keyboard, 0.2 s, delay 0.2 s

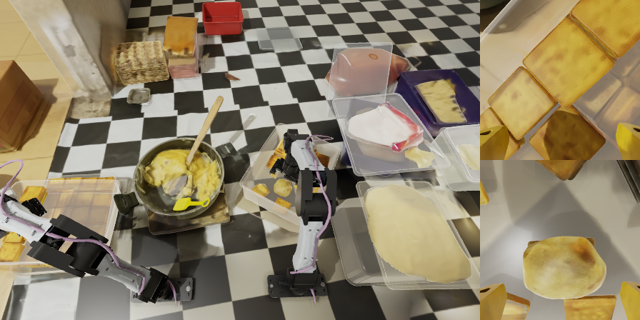R 202 909 500, -2 100 -7, 86 -1 -50, 81. L -695 791 290, -46 85 26, 68 15 72, 74. Camera 967, 1 83 55, 100 -1 0

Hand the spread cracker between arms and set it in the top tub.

R> x1 L> d2 f17 s2 q11
